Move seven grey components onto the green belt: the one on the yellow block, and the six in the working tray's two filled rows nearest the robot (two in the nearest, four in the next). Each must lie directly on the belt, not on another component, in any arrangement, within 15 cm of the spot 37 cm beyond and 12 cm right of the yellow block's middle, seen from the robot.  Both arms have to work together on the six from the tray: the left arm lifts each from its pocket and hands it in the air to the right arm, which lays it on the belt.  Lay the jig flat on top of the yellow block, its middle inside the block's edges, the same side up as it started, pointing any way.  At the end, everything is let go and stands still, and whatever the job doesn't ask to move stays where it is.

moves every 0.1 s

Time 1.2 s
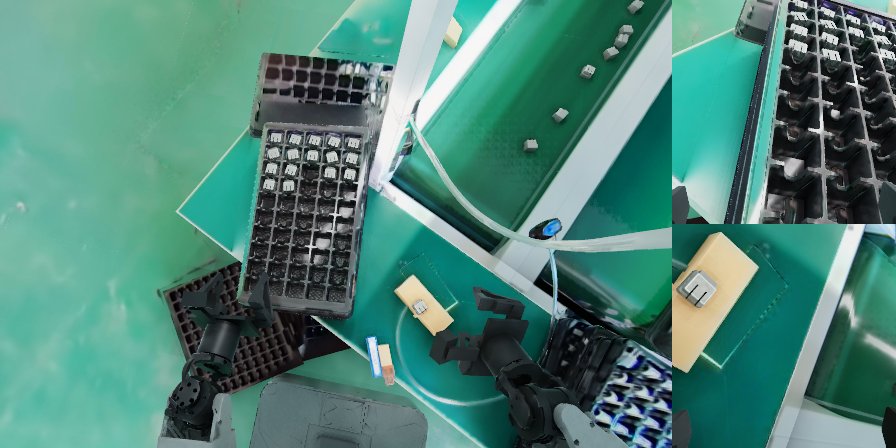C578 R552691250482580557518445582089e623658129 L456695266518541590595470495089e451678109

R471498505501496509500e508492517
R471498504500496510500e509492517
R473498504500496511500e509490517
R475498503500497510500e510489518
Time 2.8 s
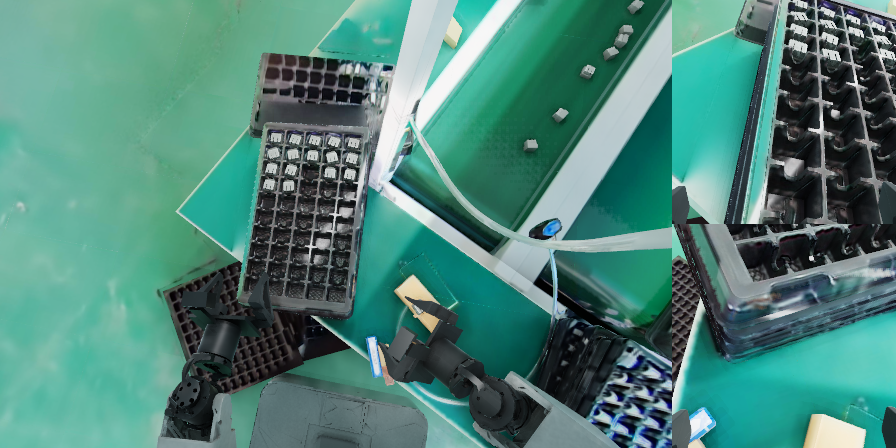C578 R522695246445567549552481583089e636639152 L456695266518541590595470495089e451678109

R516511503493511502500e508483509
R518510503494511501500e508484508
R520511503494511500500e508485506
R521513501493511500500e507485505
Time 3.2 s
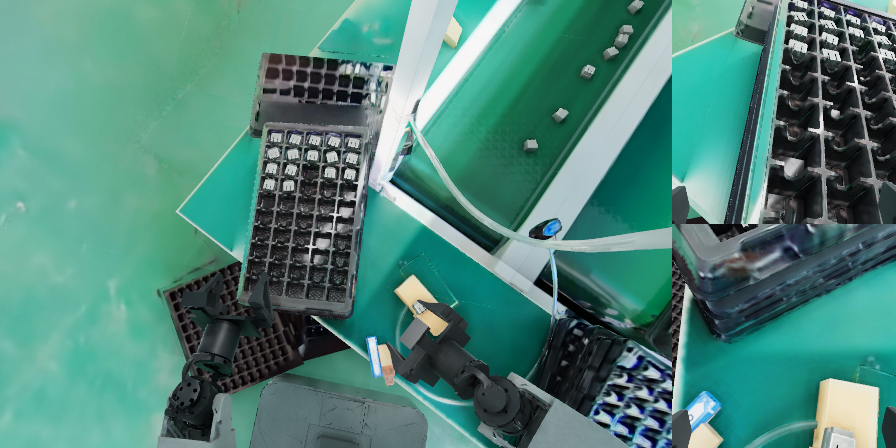C578 R528700245450571550565492576089e639634155 L456695266518541590595470495089e451678109

R522512501493511499500e507486505
R523512501494511498500e506487504
R523511501495510498500e506488503
R522511500495509498500e505489502
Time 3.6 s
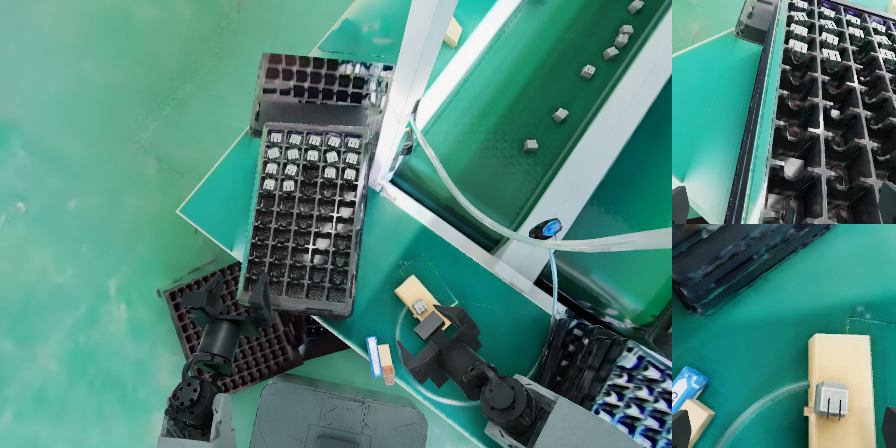C578 R534705244458576550575498566089e641629156 L456695266518541590595470495089e451678109

R521510499495509498500e505490501
R519509500496508498500e504491501
R516508499496506498500e503492501
R515507499497505498500e503494501
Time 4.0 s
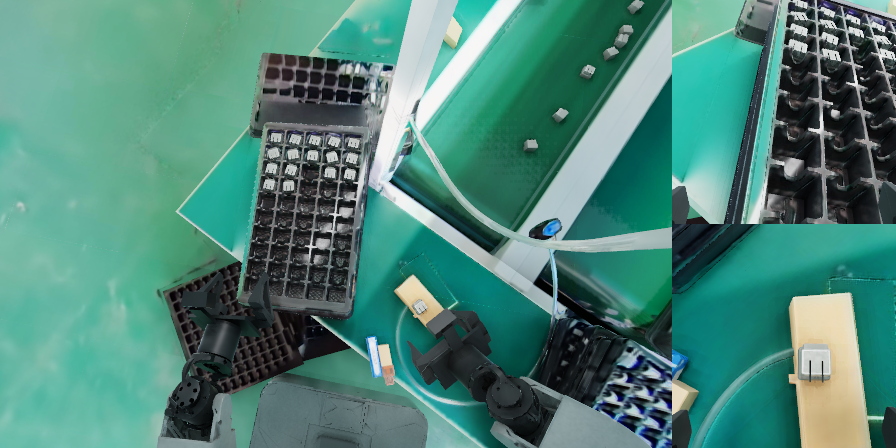C578 R540708243463579549581501559089e642626157 L456695266518541590595470495089e451678109

R512505500498504498500e502495500
R509504500499502498500e501497500
R506503500e501499500
R505502501
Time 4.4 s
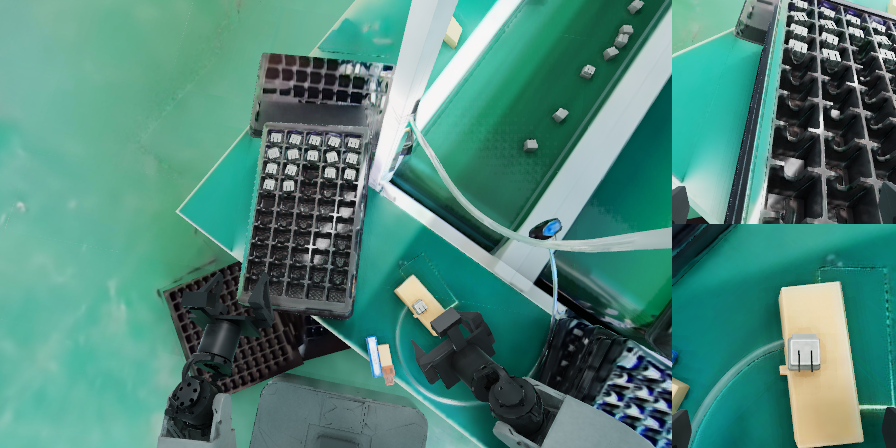C578 R542708243465580549582501557089e643625157 L456695266518541590595470495089e451678109

R505502500
R505503500
R503502500
R502501500
hold
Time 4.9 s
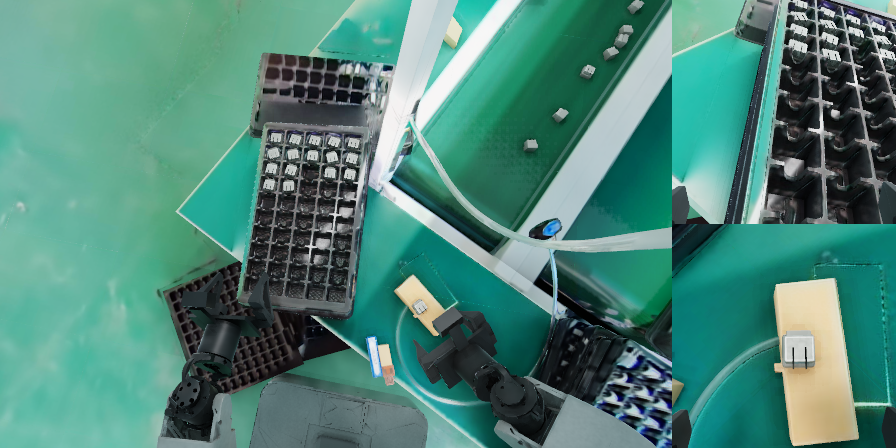C578 R542709243466580549582501557089e643625157 L456695266518541590595470495089e451678109

hold
R499511508500500500460
R498521517500499500460
R495525518500499500474
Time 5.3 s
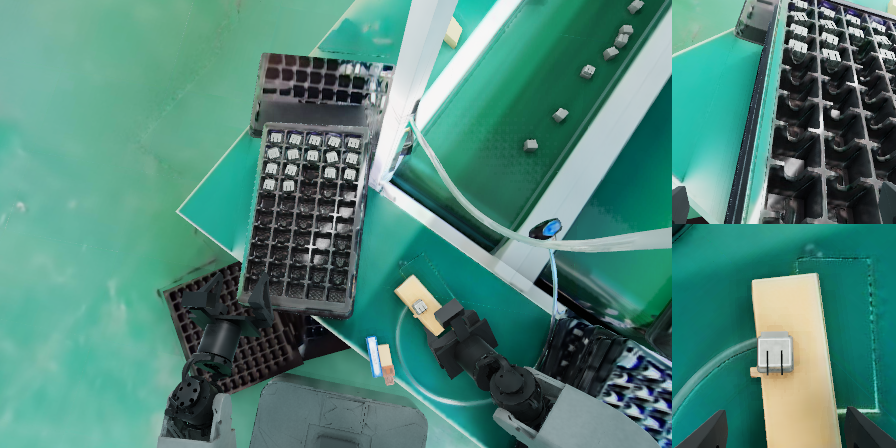C578 R545714247467581549583500556050e641627159 L456695266518541590595470495089e451678109

R488520515500498501494e486523508
R490511507e491518501
R494508499
R496508492
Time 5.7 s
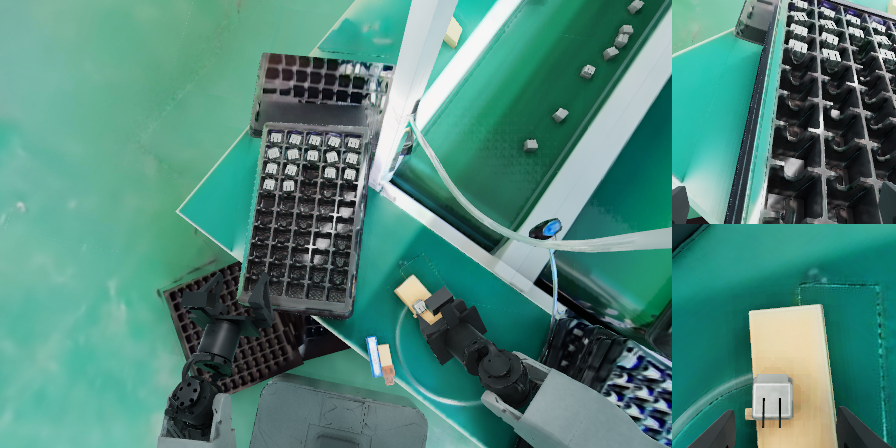C578 R541717251465580549582500558047e638632161 L456695266518541590595470495089e451678109

R499503496
hold
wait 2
R496506503 L503499504501506503500
R494512505 L506497508502512506500
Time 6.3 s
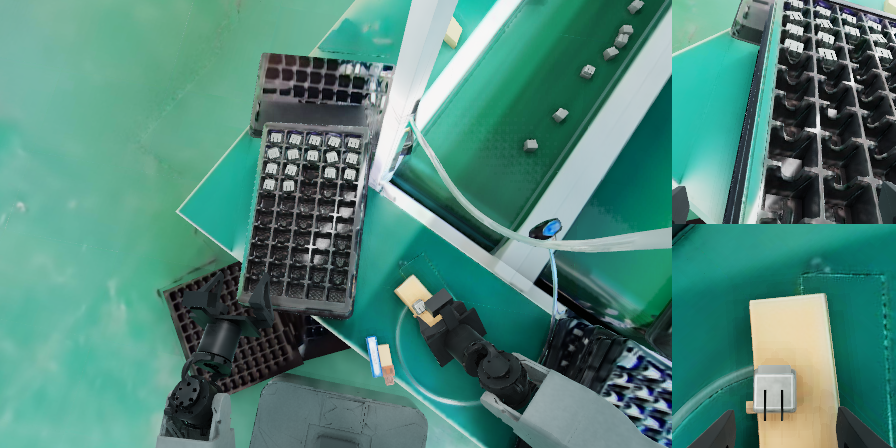C578 R542719251466581549582500557047e638632161 L457694267521540589595472491089e448678110

R493514506 L507496514502519510500e430510524
R490511504 L508493518502522512500e420510534
R492508502 L513492519501527514500e413507545
R494507501e494510498 L514491522501531517500e407504557
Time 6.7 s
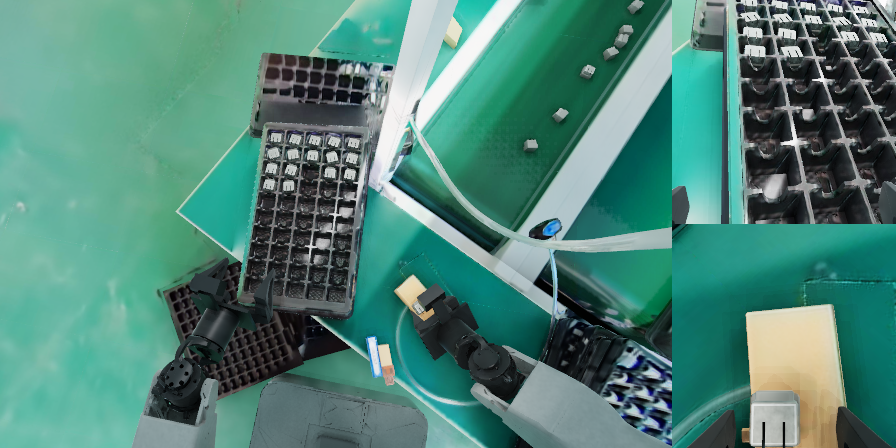C578 R539722253466580549582500557047e636635164 L460693271535542584594482470089e429681118

R497504500500499500464e496508496 L515489524500534520500e402499570
R498504498499500500464 L515488525500537522500e397492582
R498504496499500500478 L514486526499540524500e393483594
R499501499500500500495 L513486527498542527500e391474606
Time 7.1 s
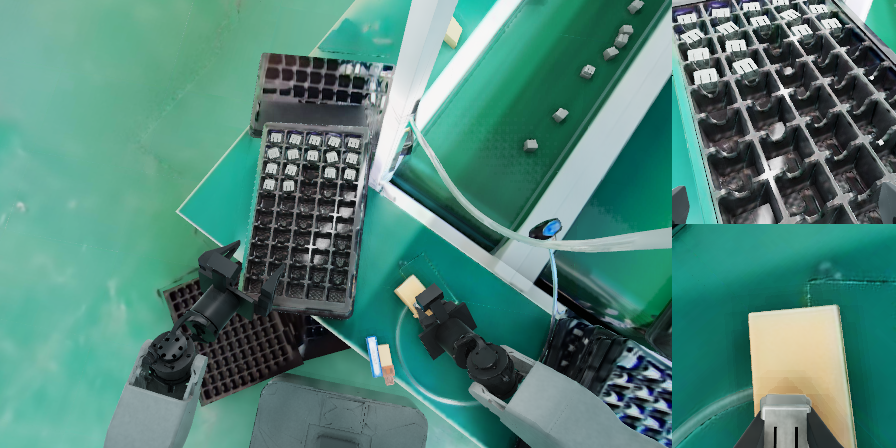C578 R539723253466580548582500558017e635637163 L465691275549547573585493447089e410681132

R498501499500500500495 L512485528497544529500e390463618
R498500499500500500495 L511484530497546532500e391451630
R495487504498502500505 L508483531497548535460e395440639
R492475509496505499500 L505483532497549537460e401428647
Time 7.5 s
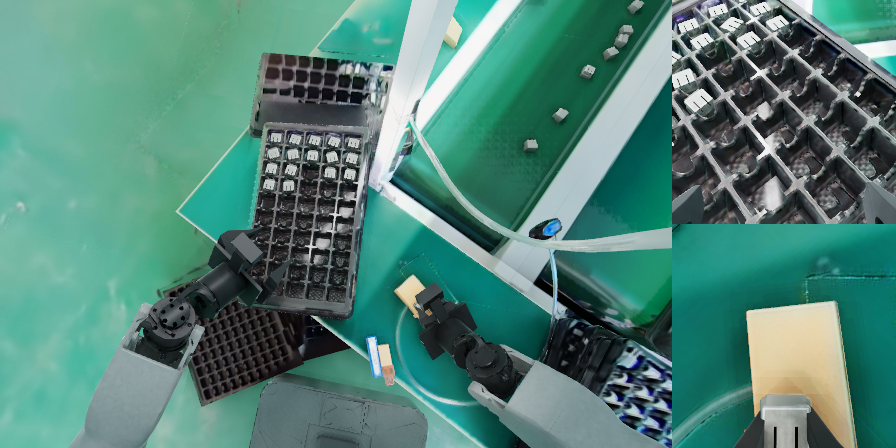C578 R539722253468582547583501555017e634638164 L472688279560555558568504426065e394677150

R486470525495511497500 L500482534497550539460e410419652
R480471538494516497500 L495481535497551542478e421411654
R479483551497519498500 L490481537498552544493e434406653
R484496556500520498500 L486481538498553546500e447403651
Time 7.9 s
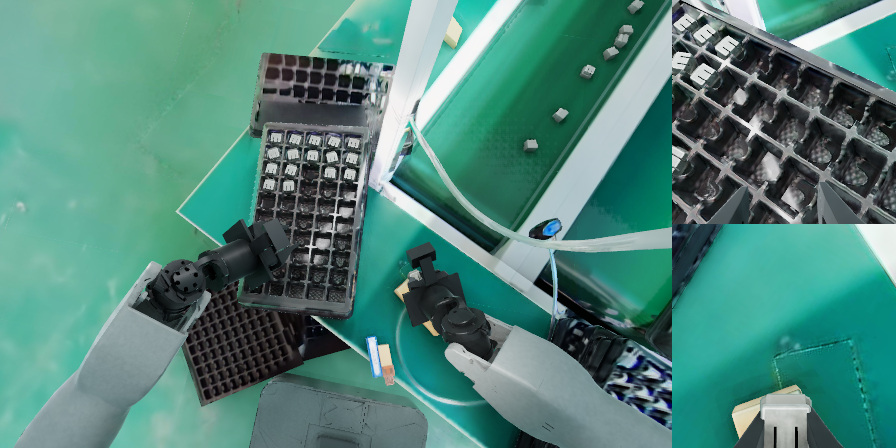C578 R535713269484586548594499533017e625644174 L479686282565564541544513411032e383669171

R497511557503520497500 L482482539499555548500e459402649
R502517556506519498500e466516530 L477481541500557551500e471402646
R510521554509517498500e470514524 L473481543502560553500e480404641
R516520554511516498500 L469481544503559554500e489406636
